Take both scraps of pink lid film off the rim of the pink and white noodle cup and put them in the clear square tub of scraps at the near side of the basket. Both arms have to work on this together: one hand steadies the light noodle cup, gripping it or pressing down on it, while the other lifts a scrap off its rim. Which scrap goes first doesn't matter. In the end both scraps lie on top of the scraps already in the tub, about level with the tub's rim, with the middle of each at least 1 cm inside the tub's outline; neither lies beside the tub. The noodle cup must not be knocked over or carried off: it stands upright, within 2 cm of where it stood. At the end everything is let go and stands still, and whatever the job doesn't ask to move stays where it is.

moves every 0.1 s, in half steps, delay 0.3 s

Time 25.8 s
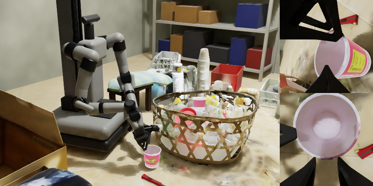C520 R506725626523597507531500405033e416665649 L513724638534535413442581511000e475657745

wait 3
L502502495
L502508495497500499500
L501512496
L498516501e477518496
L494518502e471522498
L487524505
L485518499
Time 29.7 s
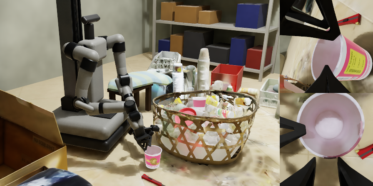C520 R506725626523597507531500405033e416665650 L514727636534529411445583506000e472659738

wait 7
R501502497
R502508495
R502514495
R502510495
R505510496
R503512497
R504510501
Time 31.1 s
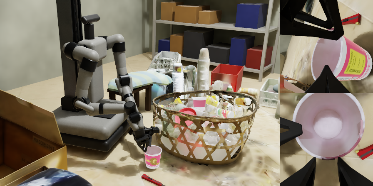C520 R506727625523597507531500405033e417665650 L514727636534529411445583506000e472659738

R503504501
hold
R501502502
hold
hold
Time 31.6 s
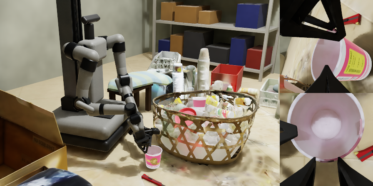C520 R507728624523597507530500405033e418665651 L514727636534529411445583506000e472659738

R499500503
hold
R500500500
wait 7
R500500500500500500486 L500502500
R501500502500500500486 L500504500
R498494501500500500491
R497490499 Le478518510
R497486499 Le473522512
R499486496 L493508505
R496488495 L494504500
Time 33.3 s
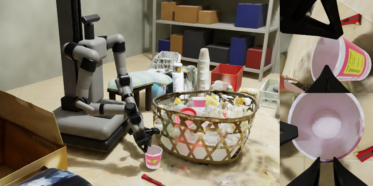C520 R507728624523597508531500405020e417665650 L515727636534529411446584506000e472659738

R494488496 L496504501
R494488496 Le473518508
R494488496 Le469522507
R492488496 L496504501
R492488496
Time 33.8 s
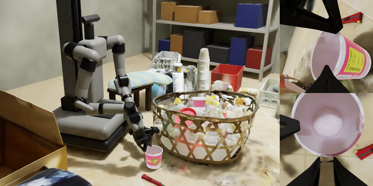C520 R506726624523597508531500405020e416665649 L515727637535529411445584506000e469661739

R492488496
R494488496
R493486494 Le474516503
R493488494 Le471518502
R493488492
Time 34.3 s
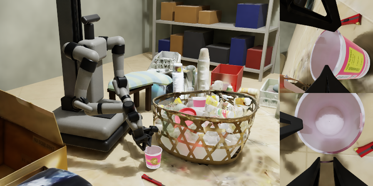C520 R504724624523597508531501405020e415665649 L514727636534529411445583506000e466663739

R494490496
R496492495 L503502503
R499494496 L503502503
R499494496 L504502505
R501494496 L504502505
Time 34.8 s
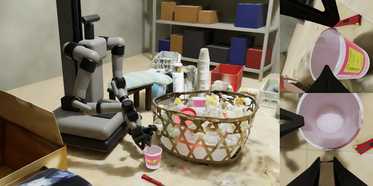C520 R503723623523597508531501405020e413664648 L514727636534529411445583506000e463665740

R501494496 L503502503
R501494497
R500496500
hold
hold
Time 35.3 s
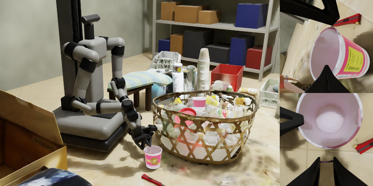C520 R503723623523597508531501405018e413664648 L514727636534529411445583506000e463665740

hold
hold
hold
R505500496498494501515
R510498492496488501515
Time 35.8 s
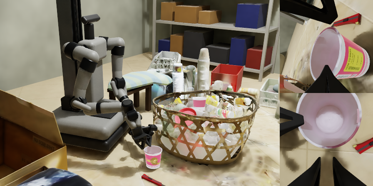C520 R503722623523597508531500405018e413664647 L514727636534529411445583506000e463665740

R515496484494470502509
R521494477492456503500
R522496479489440506500
R524496478486430507500
R526494478486424507500
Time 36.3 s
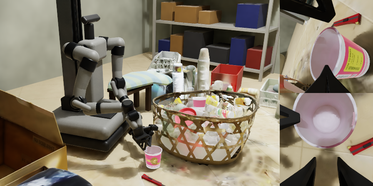C520 R505722619521598507547497412032e414661643 L514727636534529411445583506000e463665740

R525494476486422507500
R527494481486420507500
R529494485486420507500
R532494488486424507500
R536492489483426506500
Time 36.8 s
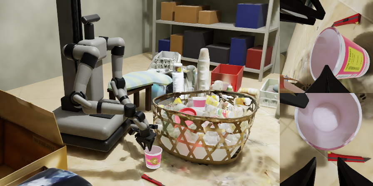C520 R511721616510599505592493462032e419651632 L514727636534529411445583506000e463665740

R539494496486436503500
R544494509492444501500
R538502510494458500500
R533508509496468499500
R526514512500482500500
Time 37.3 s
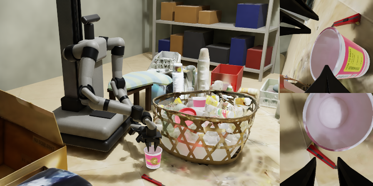C520 R518722614501600496597500525032e432641628 L514727636534529411445583506000e463665740

R517516511502494499500
R512508509
R507502508
R504498505
R504498505
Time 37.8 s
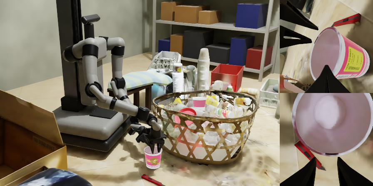C520 R521725615501600494594501535032e439640630 L514727636534529411445583506000e463665740

R504498505
R504498505
R503498503
hold
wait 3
R503502503
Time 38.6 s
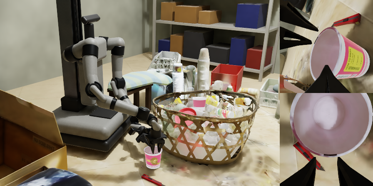C520 R522725615501600494594501535032e440640630 L514727636534529411445583506000e463665740

R506504504500498500500
R508504510
R505504507500498500500
R503506503
R500508500
R498504501
R498502501
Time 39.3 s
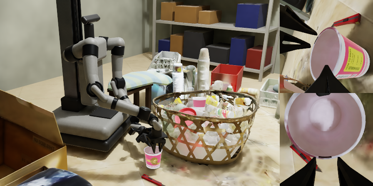C520 R523725617502600495593500537032e441640631 L514727636534529411445583506000e463665740

hold
hold
hold
R497502497
R494500496
R495500498
R495500498
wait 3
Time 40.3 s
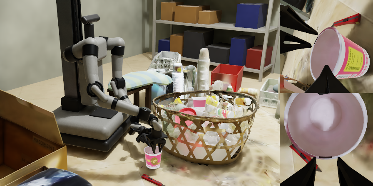C520 R523725616502600495593500537032e441640631 L514727636534529411445583506000e463665740

R497502503
R498506505
R497510503
R498510501
R500510500
R503510501
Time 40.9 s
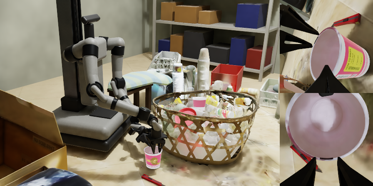C520 R522726617502600495593500537032e441640631 L514727636534529411445583506000e463665740

R503508501
R499506503
R497504503
R498504501
R500500500
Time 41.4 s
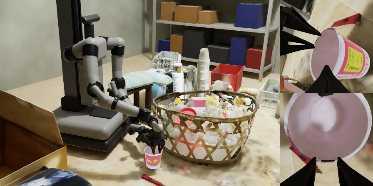C520 R523727617502600495593500537032e441640632 L514727636534529411445583506000e463665740

R500500500
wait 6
R501502502500500500486
R500500500500500500486
R498500501500500500492
hold
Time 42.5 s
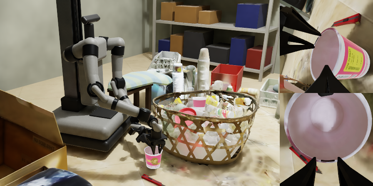C520 R523727617502600495593500537026e442640632 L514727636534529411445583506000e463665740

hold
hold
R501494497
R502486493
R508470480
R513456465
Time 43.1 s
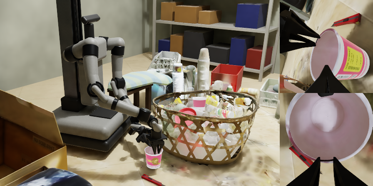C520 R523727617502600495593500537020e442639631 L514727636534529411445583506000e463665740

R515464471
R510478479
R501494496
hold
R499498496
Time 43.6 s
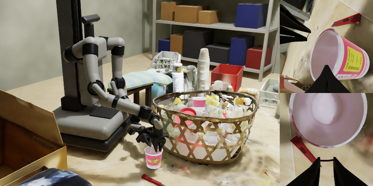C520 R525721613503600495593499537020e442638631 L514727636534529411445583506000e463665740

R501498496
R501496497
hold
R502496499
hold
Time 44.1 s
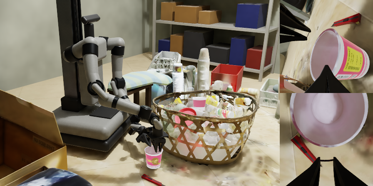C520 R524722613502600495593500537020e442637630 L514727636534529411445583506000e463665740

hold
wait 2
R503486497
R504472492
R500440489
R493418488
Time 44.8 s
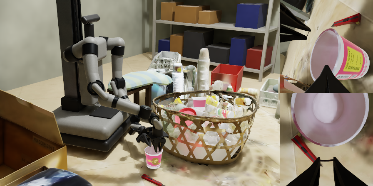C520 R524721613502600495593500537020e441636629 L514727636534529411445583506000e463665740

R469398492 Le485508499
R444394497 Le482508498
R421398512
R406412517e405412443
R422424550499506504500e427408458
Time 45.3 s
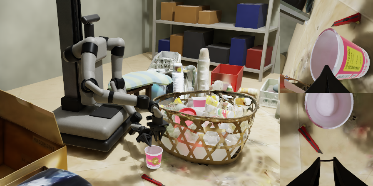C520 R521697613504600496593497538020e431629621 L515727637534529411445584506000e462665740

R446424567497508503500
R492436601500508500500
R517460615500508500500 Le485506495
R543484625502508499500e565526521 Le483506495
R559490632504506499500e586524530
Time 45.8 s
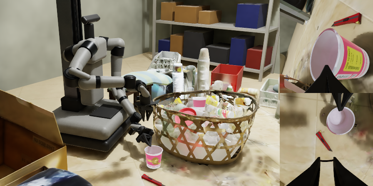C520 R507677628502600495594500534020e419616613 L514727637534529411445583506000e460666739

R576484619502510495500
R580484613502512495500
R574492622503510497500e605516560 L499498498
R569498630504508499500e606500568 L499494498
R575490624501508497500 L502486499
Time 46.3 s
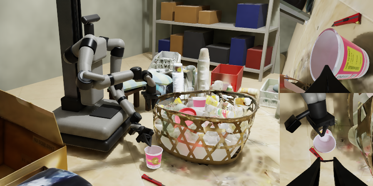C520 R519675658501600496597500524020e436621621 L514727637534529411445583506000e458667739

R580486624502510495500 L504480499
R572492627503508497500 L504470501e475510513
R565500632504506499500e588476602 L504458499e473512519
R566506627e581468611 L505454509
R571504625501504496500 L508456521
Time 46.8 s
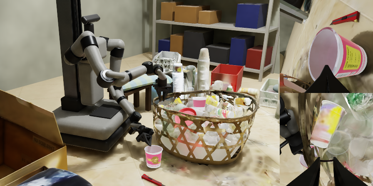C520 R536675688500600499599500516020e459623640 L514727638533532411444582509000e456668742

R560518618 L506454523
R549528605 L500460523
R532540582e526480595 L501466521
R525542561e518478579 L501468515
R519532534 L502470506
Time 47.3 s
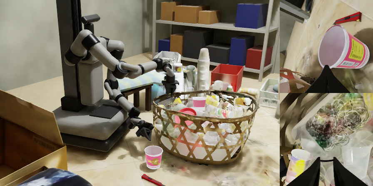C520 R549681715499600499599501513020e474619665 L514720645534532412444583509000e450671750

R510524526 L504472499
R505512515 L504474494
R504506505 L505476490
R504502501 L505478490
L505478490
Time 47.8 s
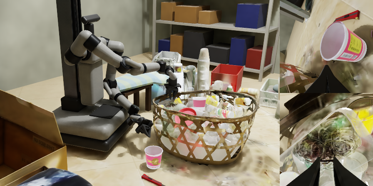C520 R553688723499600499599501513020e477617679 L514718648534533412444583509000e447671754

L507478489
L507480491
L504488494
L505490496
L504494499
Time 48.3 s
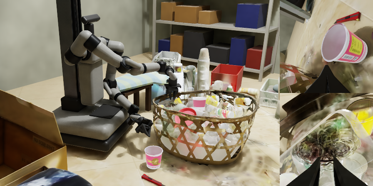C520 R553688723500600499599500513020e477617680 L513718648534532411444582508000e447671755

L502496499
hold
hold
hold
R500500500500500500513
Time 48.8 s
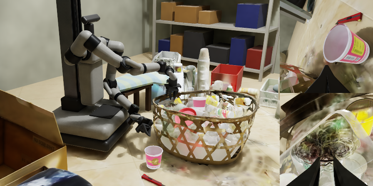C520 R553688723500600499599500513020e477617680 L514717648534531411445583508000e447671755

R500500500500500500513
R498500501500500500509
hold
hold
hold
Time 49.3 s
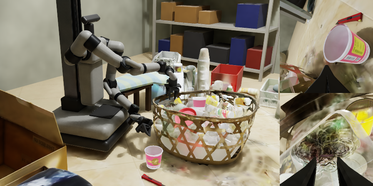C520 R553688723500600499599500513032e477617680 L514716648534531411445583508000e447671755

hold
R497486497
R494474489
R483456466
R471448445
R453452413e480464388
R440462390496500499500e468454371
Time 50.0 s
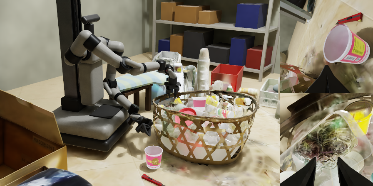C520 R552683723501600501599499514032e475616673 L514716647534531411445583508000e447671755

R438476371490492495500
R437486370489488493500
R429498377489484493500
R427504382489480493500e423448400
R430504383487478494500e419440413
